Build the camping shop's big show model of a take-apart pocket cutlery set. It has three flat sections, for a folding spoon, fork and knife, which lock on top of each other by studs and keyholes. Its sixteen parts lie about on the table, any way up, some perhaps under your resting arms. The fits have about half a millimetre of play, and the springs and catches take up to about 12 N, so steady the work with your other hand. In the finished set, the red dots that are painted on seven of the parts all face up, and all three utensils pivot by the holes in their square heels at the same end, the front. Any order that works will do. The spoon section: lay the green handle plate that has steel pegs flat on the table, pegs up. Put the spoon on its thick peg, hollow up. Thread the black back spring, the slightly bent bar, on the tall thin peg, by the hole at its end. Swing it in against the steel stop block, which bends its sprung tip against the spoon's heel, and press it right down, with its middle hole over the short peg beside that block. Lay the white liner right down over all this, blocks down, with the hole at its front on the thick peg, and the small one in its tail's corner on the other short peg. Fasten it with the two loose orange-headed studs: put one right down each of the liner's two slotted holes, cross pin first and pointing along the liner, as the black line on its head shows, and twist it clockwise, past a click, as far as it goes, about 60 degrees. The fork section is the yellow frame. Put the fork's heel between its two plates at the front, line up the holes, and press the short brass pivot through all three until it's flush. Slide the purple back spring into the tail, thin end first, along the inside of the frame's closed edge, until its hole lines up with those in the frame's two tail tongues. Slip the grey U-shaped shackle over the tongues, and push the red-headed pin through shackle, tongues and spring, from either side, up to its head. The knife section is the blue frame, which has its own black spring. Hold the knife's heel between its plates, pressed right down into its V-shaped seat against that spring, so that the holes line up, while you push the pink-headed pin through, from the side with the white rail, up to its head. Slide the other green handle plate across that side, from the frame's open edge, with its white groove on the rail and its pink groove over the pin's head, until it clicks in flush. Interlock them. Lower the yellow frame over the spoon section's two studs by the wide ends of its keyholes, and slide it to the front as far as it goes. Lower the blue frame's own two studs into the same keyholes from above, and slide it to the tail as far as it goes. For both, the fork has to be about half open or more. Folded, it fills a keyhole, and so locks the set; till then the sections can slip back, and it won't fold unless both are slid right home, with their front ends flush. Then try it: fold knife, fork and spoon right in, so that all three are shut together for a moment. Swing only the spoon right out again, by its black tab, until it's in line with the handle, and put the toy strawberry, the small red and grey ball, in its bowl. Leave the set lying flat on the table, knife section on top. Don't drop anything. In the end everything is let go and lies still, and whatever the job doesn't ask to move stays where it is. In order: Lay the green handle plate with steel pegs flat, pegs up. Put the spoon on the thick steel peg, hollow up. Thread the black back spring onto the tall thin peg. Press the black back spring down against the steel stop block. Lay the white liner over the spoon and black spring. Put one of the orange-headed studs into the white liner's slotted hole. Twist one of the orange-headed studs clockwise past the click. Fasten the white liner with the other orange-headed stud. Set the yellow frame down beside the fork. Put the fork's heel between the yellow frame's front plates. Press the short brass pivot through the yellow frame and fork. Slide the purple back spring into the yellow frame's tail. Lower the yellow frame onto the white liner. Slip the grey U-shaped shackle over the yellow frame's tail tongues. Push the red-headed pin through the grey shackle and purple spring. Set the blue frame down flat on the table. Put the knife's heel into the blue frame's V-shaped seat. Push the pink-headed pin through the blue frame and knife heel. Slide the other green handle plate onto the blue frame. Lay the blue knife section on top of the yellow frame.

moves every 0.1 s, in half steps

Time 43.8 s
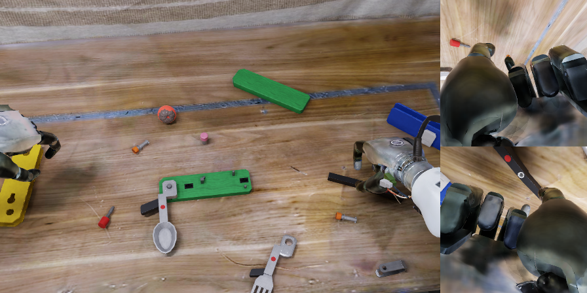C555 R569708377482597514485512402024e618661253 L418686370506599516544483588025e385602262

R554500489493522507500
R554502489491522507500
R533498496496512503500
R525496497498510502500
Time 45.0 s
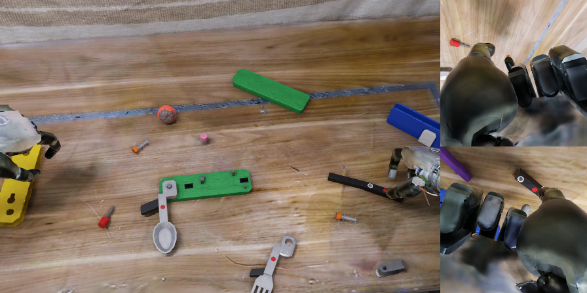C555 R584709373478597510463501407024e617662249 L418686370506599516544483588025e385602262

R512500500
R506500501
R504500501
hold
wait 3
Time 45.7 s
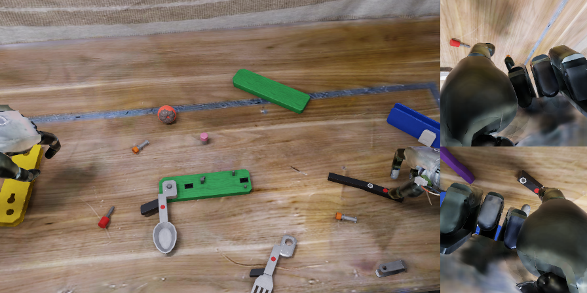C555 R585709373478597510462501407024e617662249 L418686370506599516544483588025e385602262

hold
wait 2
R496516501
R492534503
R488546502498502502500
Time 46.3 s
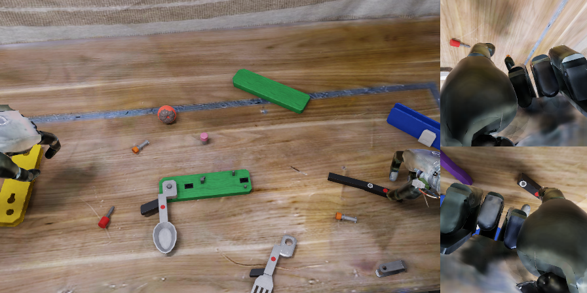C555 R585712374478597510462501408024e616663249 L418686370506599516544483588025e385602262

R486546502
R488534502
R490526501
R494512503500498498476
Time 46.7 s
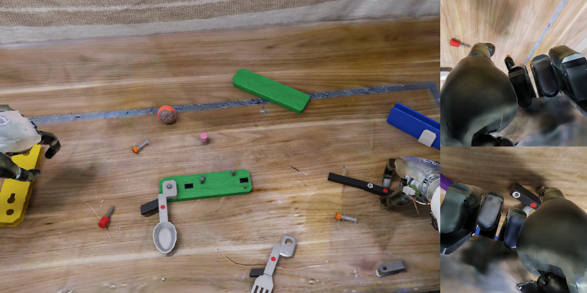C555 R584719374478597509461500408017e614665249 L418686370506599516544483588025e385602262

R496506501500498498476
R496504499500498500492
R496502499500500500492
R496502497500500500492
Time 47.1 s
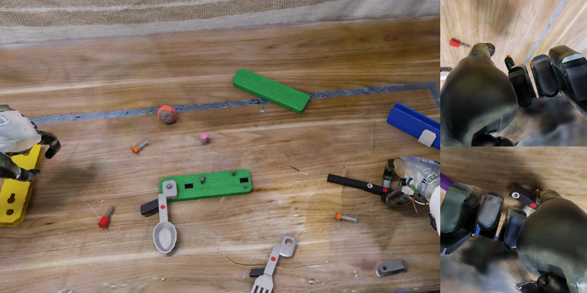C555 R584719374478597510461501408010e614665249 L418686370506599516544483588025e385602262

R496474497
R496446497
R499452506
R501476508
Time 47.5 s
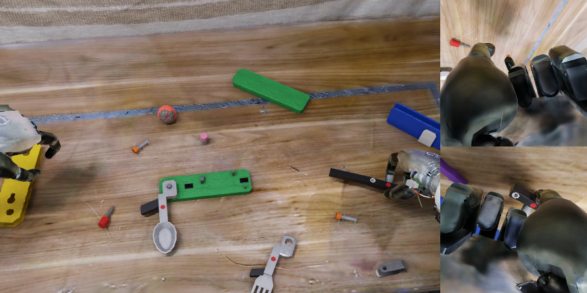C555 R583713374478597510461500408010e615664250 L418686370506599516544483588025e385602262

R498496502
hold
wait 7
L528508502501494496511
L558516504501488494511
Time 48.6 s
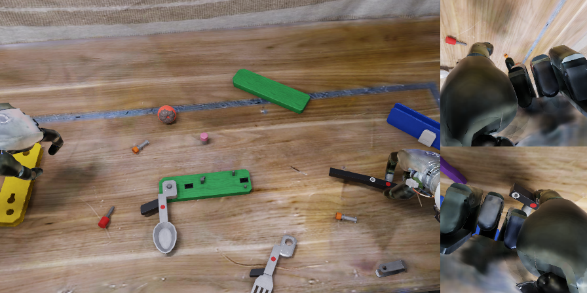C555 R583713374478597510461500408010e615664250 L421687372507598517540481590032e385602261

L573524496499490492506
L574528492497490492511
L573528498499486492511
L573524498499488492506
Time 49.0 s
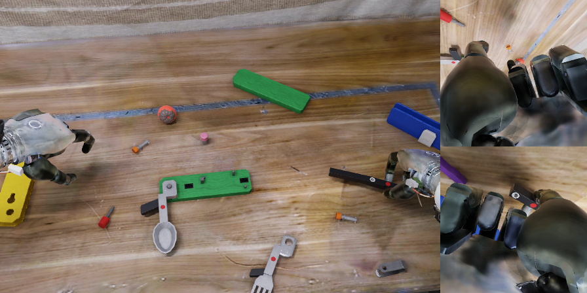C555 R583713374478597510461500408010e615664250 L432690373510598519532479593044e385604260

L575526494497488492512
L577526496499488492511
L579524494499490492506
L579524494499490492510
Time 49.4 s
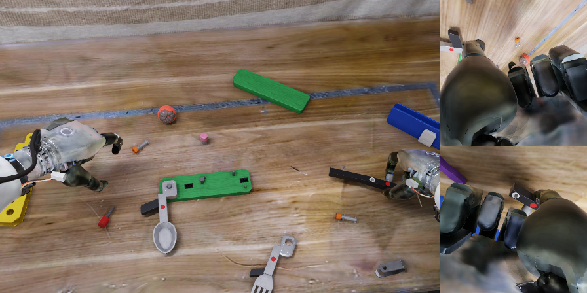C555 R583713374478597510461500408010e615664250 L447694373513597520520478595057e385608261

L581524499499488490510
L579524498499488490506
L581524497499490492506
L583522497499488492506
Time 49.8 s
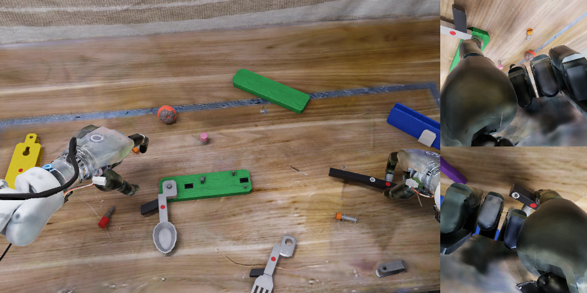C555 R583713374478597510461500408010e615664250 L458698374516596521510477597066e387613265

L581520497499490490500
L583522497499490490500e525552525
L581524501499488490500e533560527
L581520499499488490500
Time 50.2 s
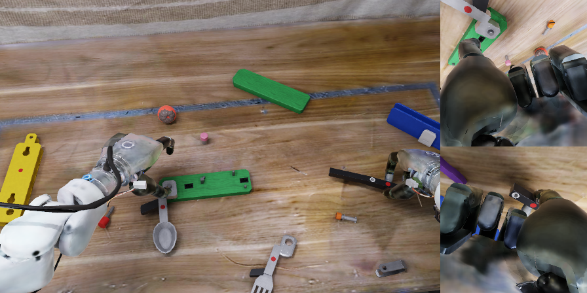C555 R583713374478597510461500408010e615664250 L473703375519595523498477597068e393623271

L583520499499488490500
L585518501501488490500
L583516501501488490500
R471496502500496500492 L551512497499494494500
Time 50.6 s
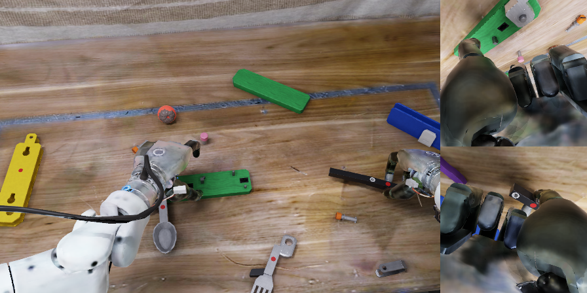C555 R583712374478597510461500408010e615664251 L487706375523594525489477597068e400632276

R441494506500492502492 L522504499
R424492508500488502492
R427494506500488502492
R425494506500488502492
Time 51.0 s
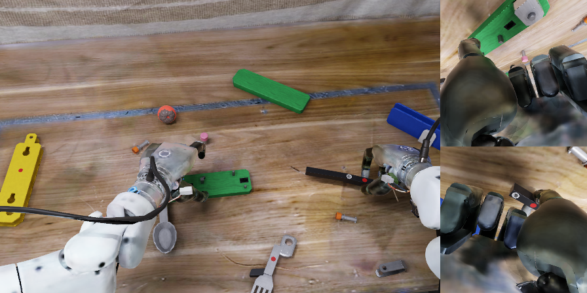C555 R570711376477597508468500405010e613666256 L488706375523594525488478597068e401633277

R427494506500490502492
R426494508500490502492
R422494508500490502492
R425494506500490502492
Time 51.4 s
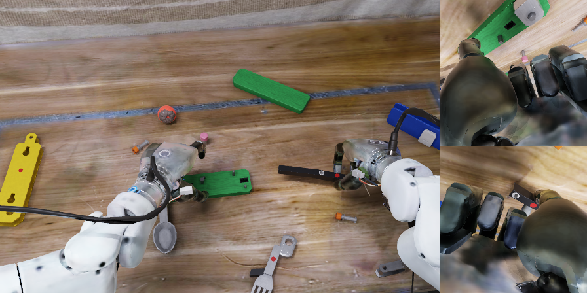C555 R558710377476597507473500404010e610667262 L488706375523594525488478597068e402633277

R425496506500488502492
R425496506500488502492
R429496507500490502492
R427496506500490502492
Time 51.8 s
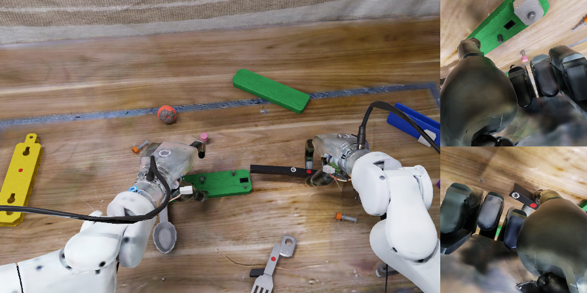C555 R542708379475597505481500402010e605670270 L488706375523594525488477597068e402633277

R425496506500490502492
R427494506500490502492
R427496506500490502492e474502541
R424496508500490502492e472500543
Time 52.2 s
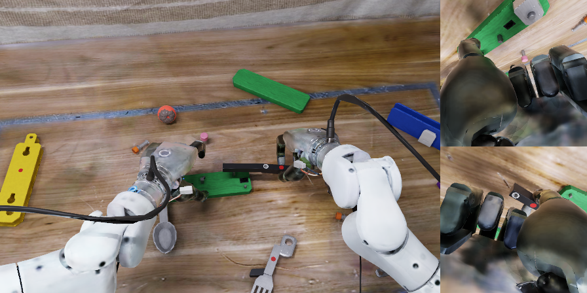C555 R528707380474596504488500401010e599671277 L488706375523594525488477597068e402633277

R427496506500490502492
R427496504500488502492
R427496506498488500492
R429494507498490500492
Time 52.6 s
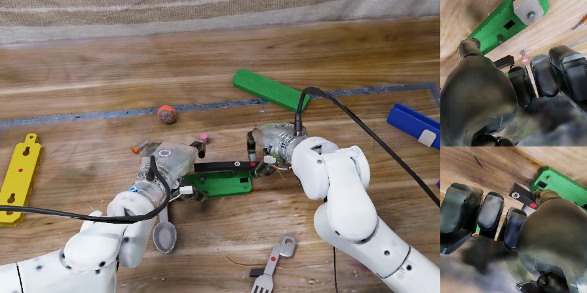C555 R514705382473596501495500400010e593671284 L488706375523594525488477597068e402633277

R430494507500490502492
R439500506500492502492
R449502505500492500492
R459500505500494500492
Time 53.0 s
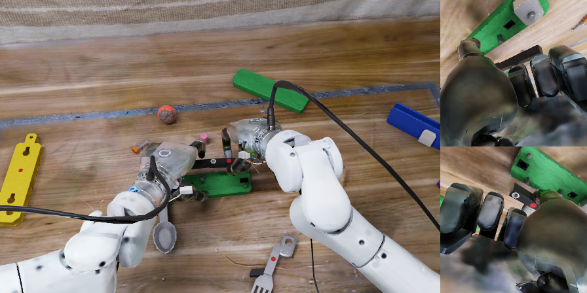C555 R503705383472596500501500400010e586671289 L488706375523594525488477597068e402633277

R471500502
R482510500
R490518499
R494520499
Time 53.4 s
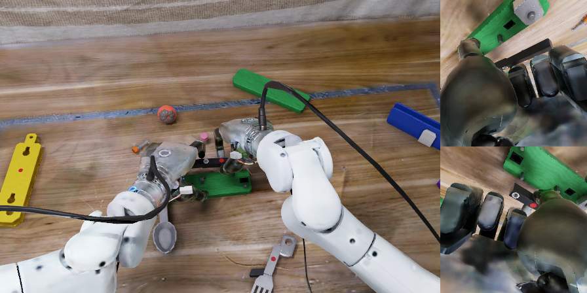C555 R500706383472596500501500400010e584671290 L488706375523594525488477597068e402633277

R494520497
R494518497500498500492
R494518497
R494518497
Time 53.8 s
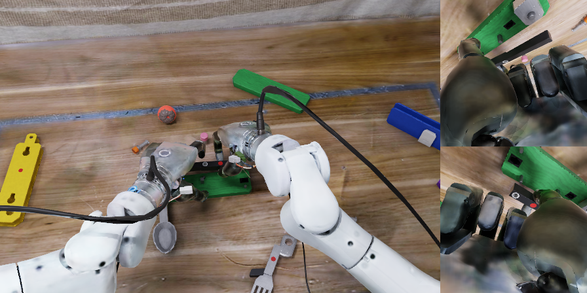C555 R499709384472596500502501400010e584672289 L488706375523594525488477597068e402633277

R494514497
R495508495
R496504497
R496502497
R496502497
R496502497
R496502497
R496502497
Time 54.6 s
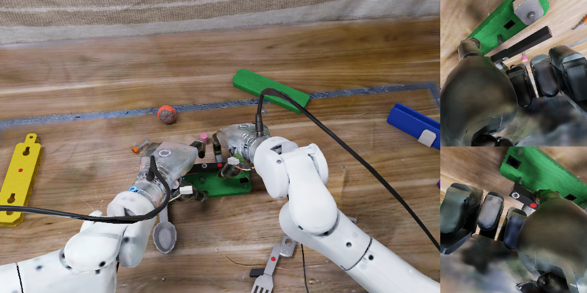C555 R499710383472596500502501400010e584672289 L488706375523594525488477597068e402633277

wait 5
R500502500
R498506498
R498506498
R496508497500500498492
